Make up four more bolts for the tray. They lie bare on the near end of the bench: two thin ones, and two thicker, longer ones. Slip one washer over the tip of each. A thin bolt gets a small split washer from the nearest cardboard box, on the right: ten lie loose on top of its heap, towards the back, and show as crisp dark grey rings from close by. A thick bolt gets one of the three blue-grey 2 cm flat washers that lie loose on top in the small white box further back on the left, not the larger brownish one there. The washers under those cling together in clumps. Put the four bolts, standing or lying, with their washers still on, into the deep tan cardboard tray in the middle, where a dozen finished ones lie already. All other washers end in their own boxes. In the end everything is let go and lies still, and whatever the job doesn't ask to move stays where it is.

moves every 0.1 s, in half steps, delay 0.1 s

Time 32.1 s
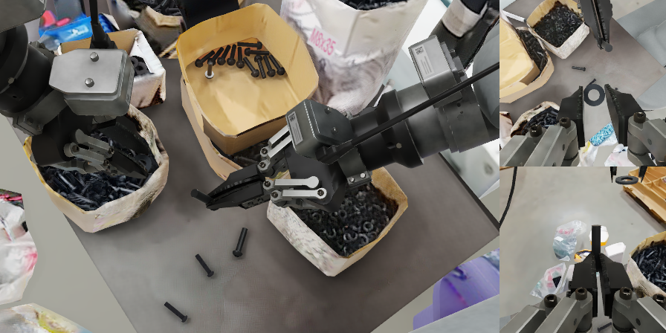C565 R505652310415548479480507598007e653580340 L493642313553585500501500400018e425552232

R500504502497496522493 L515490481501490496490
R496496501499496531493 L517490481499486496490
R501508506498500518493 L511494486499490496490
R500504502495500519493 L514496491501490496490
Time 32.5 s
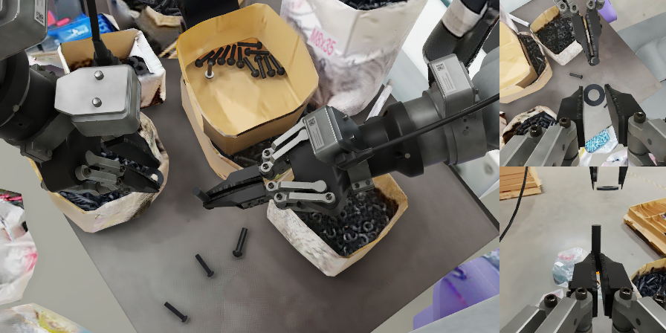C565 R505651309408532476476503597007e654586339 L496639310555583505509500400018e424555223

R498496501497498528493 L516498492501488496490
R500508502496500518493 L515498489501492496490
R499508504496500516493 L512500495501492496490
R498500501497500520493 L511502496501492496490
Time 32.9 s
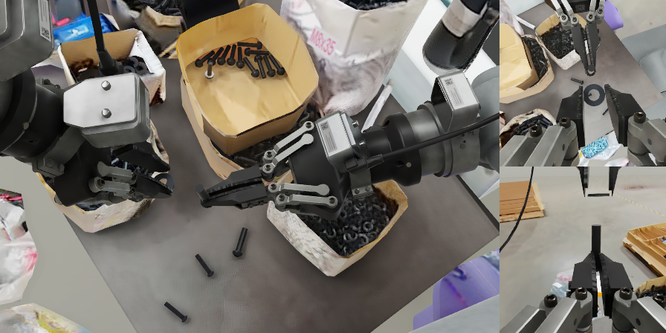C565 R504649309404516475475501597007e653591341 L498639309557582510517500401018e423558218

R499504504495500519493 L513502497499492496490e501504488
R500504502497500514493 L511502496e501500494
R500504502497500514493 L507504497500496500490
R498496500493500519493 L510504500500494498490
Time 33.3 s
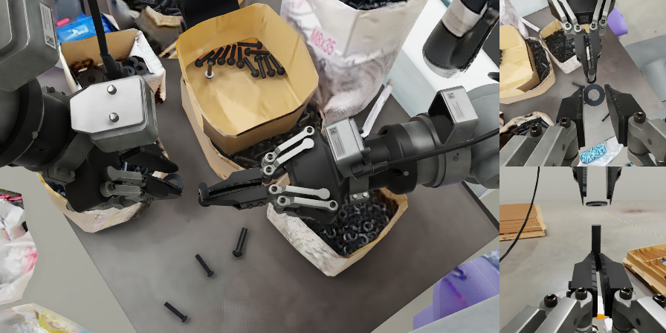C565 R504648310403502475475500597007e650596343 L500639309558580513522500402018e423559216

R500504502495502513493 L511502498500494498490
R500508502 L505502497
L503500497
hold
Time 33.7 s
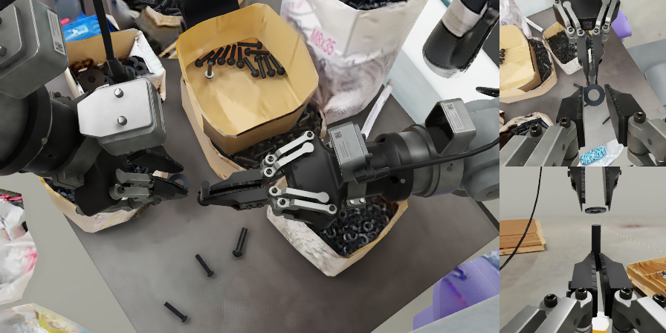C565 R504648310403494476476501597007e647600344 L501639309558580515525500403018e423560215

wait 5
L516504504500500502490
L527506508499500504490
L522504503
L514506501499502506490
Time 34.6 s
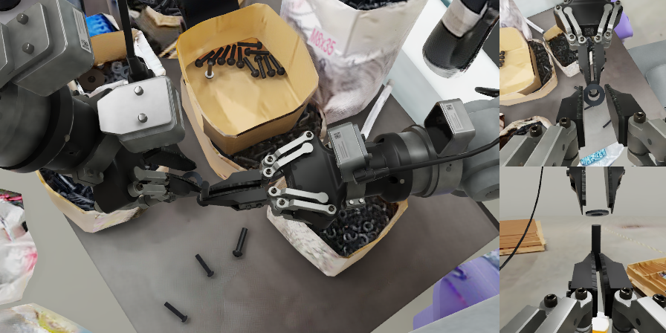C565 R504648310403494476475501597007e647600345 L504639310557581515525500403018e423558218

L512508501498500508490
L509508498
L504508499
L502508500
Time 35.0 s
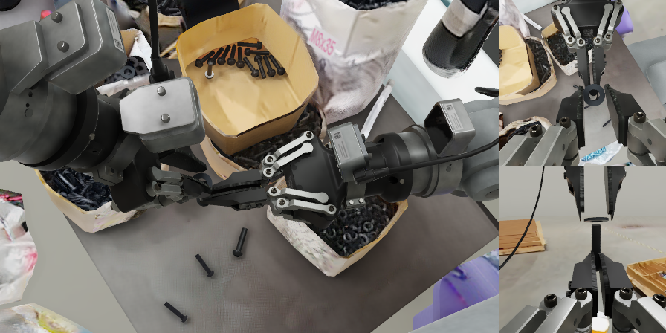C565 R504648310403494476475501597007e647600345 L506641310554583514525500403018e424555221

L502508499
L502508499
L504508499
L506506499
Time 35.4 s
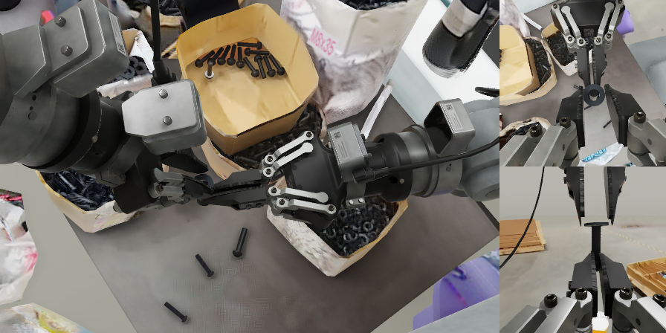C565 R504648310403494476476501597007e647600345 L507642310554583515525500403018e424555221

L506504499
L506502501
L506502501499500504490
L502502499498500508490e515468516
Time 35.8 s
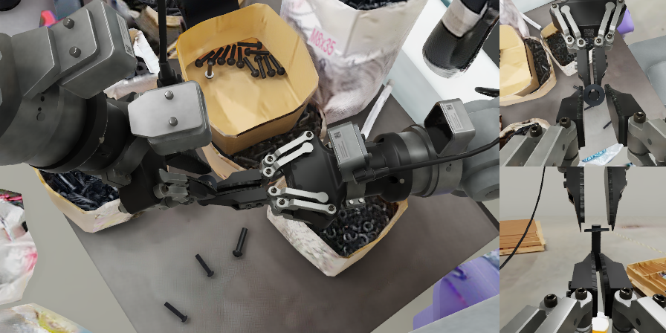C565 R504648310403494476476501597007e647600345 L507643311554583514526500403018e425554223

L500502498497502512490e520458519
L499502498496502516490
L499502498496502516490
L500500500498502508490
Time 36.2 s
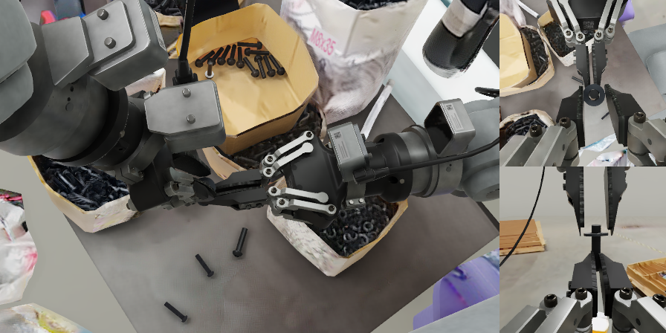C565 R504648310403494476476501597007e647600345 L507643310546588512526500403018e428547226

hold
hold
hold
L500500500500500500514
L500500500500500500507
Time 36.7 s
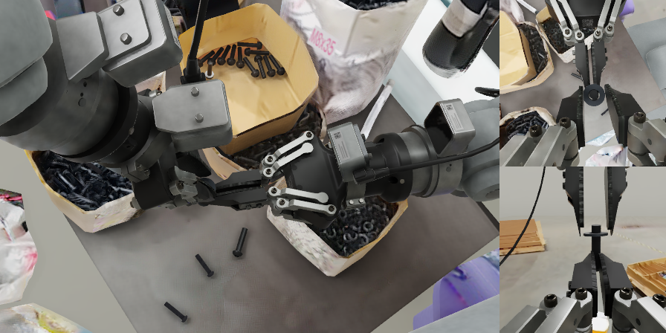C565 R504648310403494476476501597007e647600345 L507643310544589511525500403019e429546228

L500500500500500500505
hold
hold
hold
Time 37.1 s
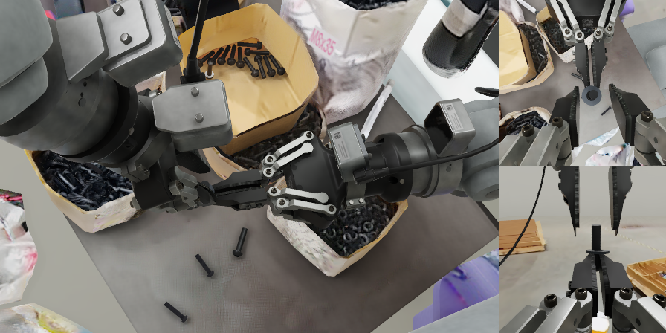C565 R504648310403494476475501597007e647600344 L507643310544589511525500403026e429546227

L484490496500498500500
L469480493500494500500
R503506515502500490493 L467496500501484502500
R504512528505502481493 L476520505503478503500e504498472
R508510545508504473493 L492536498500478500500e507490487
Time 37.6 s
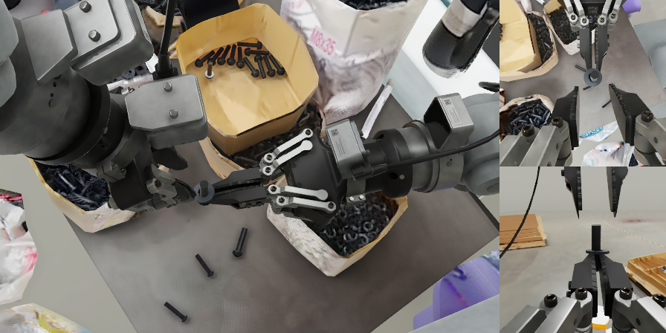C565 R504650312403500475475501597007e648598344 L502642310543589516533501405026e428548222

R511514548510502467493 L497542497500478502500
R510512556512502466493 L500544498500478502500
R510512556510502465493e523466479 L507544497498480501500e510480517
R510510556510502465493e516470485 L509546498498480501500e518464527
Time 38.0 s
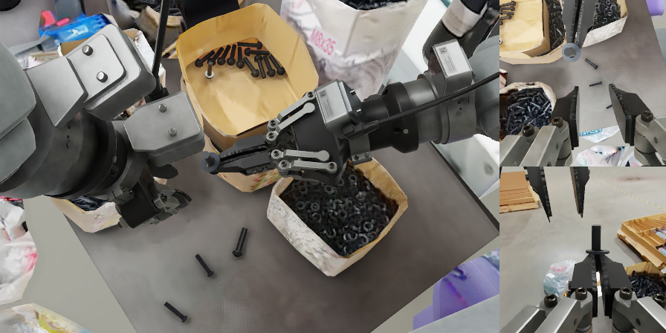C565 R506655322406526478477501597007e654588340 L501650312538589523548502412026e429547221

R509508558512500466493 L503546497497478503500
R509510560512498466493 L505546495497478503500
R507512565512500466493 L509546496497480503500e516474545
R509512566514500466493 L512546495498480501500e522466555
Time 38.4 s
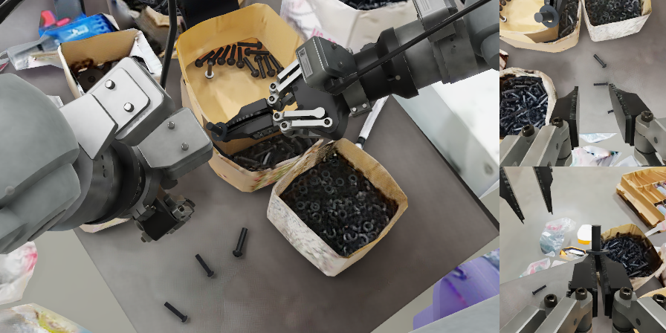C565 R509659332417552480476500597007e653581339 L502659314532590529563503422026e431543228

R510512564512498466493 L506548493497480503500
R509512566510496465493 L511548490495480503500
R508512570513496464493 L514546493496480501500
R510514570513498464493 L514544493496480501500e508502570
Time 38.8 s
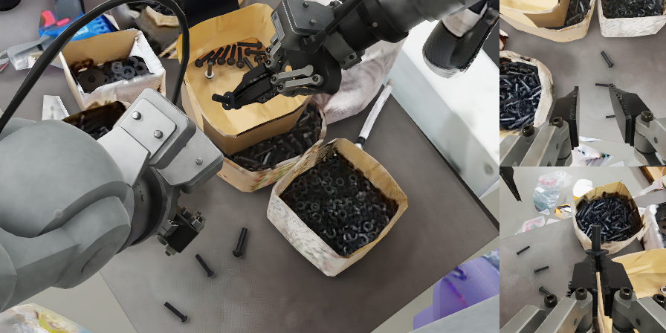C565 R511663344435574482473500596007e644571344 L503668314525591533575504434026e433540239

R509516568512496466493 L514546491495480503500e511506575
R510526564510496465493 L514546491495480503500
R511536560511496463493 L519546490496480501500
R507554541508496473493 L517544490496480501500
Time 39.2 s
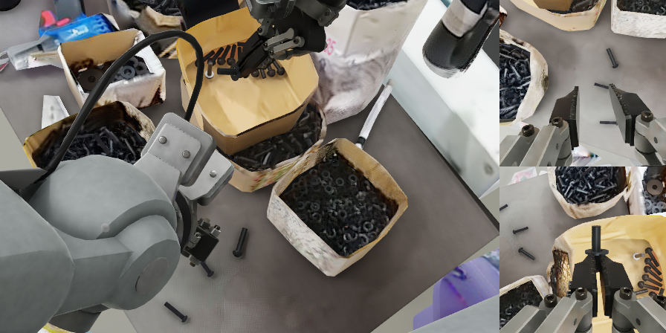C565 R514668356457589486469500595007e628562348 L504677314518592535585504447026e435543254

R503566523506498483493e423484515 L518544486495480503500
R508552508501500488493e445480506 L514528491496490501500
R506550508 L517528490496490499500
R500560510 L511534496498482501500
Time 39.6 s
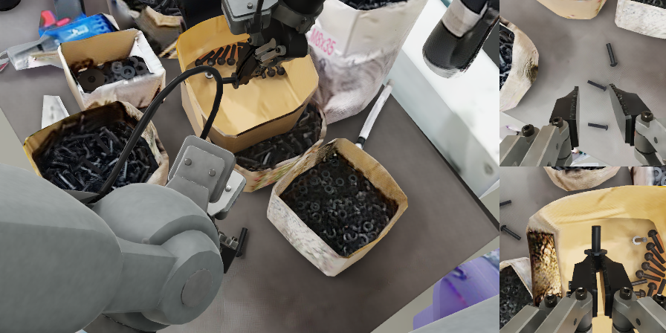C565 R514678359468594489467501595007e615559351 L507684313512593535591504458026e436548267

R506552499 L512528491496490501500
R504542499 L512526495496488501500
R499544504e476508507 L509534498496480501500
R502544500e474506506 L514538493494480501500
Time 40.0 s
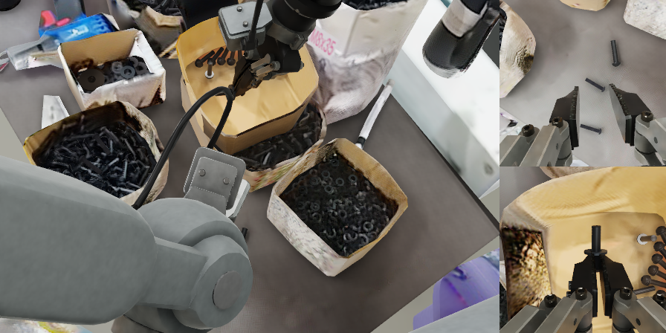C565 R514688360468594489468500595007e612563353 L508690312507594534595504470026e439554277

R505534503 L512534495494480501500
R503518505 L511526498494480501500
R501508502 L509522498494478501500
R499502504502502500515 L508518502496478501500e504540526
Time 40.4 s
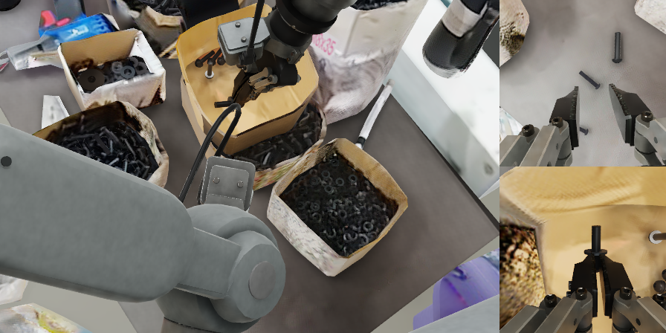C565 R515693360469594488468501595007e608564354 L510696311501596530599504485026e442563286

R500502502502500500515 L506518499494480501500e500540518
R500474498500500500512e500474490 L506516499494478499500
R500448500e506458483 L506512501494478499500
R499430504 L506508501494482499500
